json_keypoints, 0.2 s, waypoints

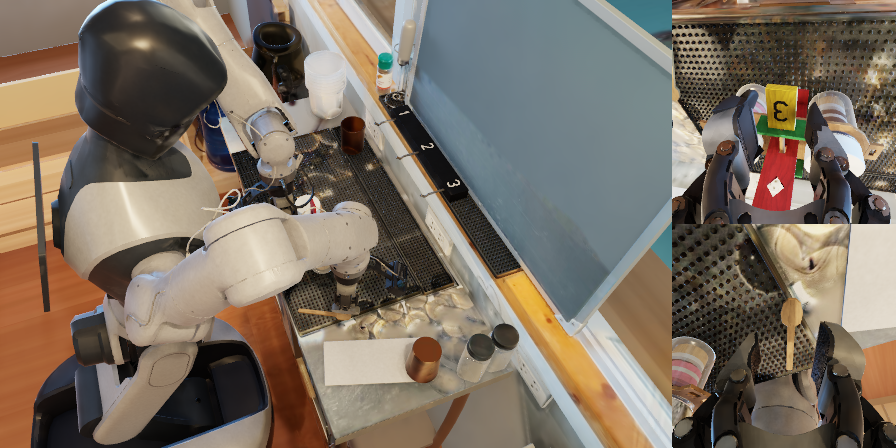R 337 -213 69, 1 0 -100, -46 -89 -1, 45. L 269 0 111, -1 -17 -99, 4 98 -17, 37. Camera 106 -749 1082, 22 58 -78, 93 -36 0
{"right": {"points": [335.2, -212.5, 189.2, 351.8, -183.6, 69.5, 322.1, -241.5, 69.0]}, "left": {"points": [269.7, 20.2, 229.5, 269.9, 27.8, 106.5, 267.6, -27.8, 116.0]}}

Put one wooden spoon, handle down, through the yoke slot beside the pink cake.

{"right": {"points": [329.4, -213.9, 169.0, 344.4, -185.8, 48.9, 313.9, -242.6, 49.1]}, "left": {"points": [270.6, 22.2, 246.0, 272.1, 29.9, 122.8, 269.5, -26.8, 132.7]}}
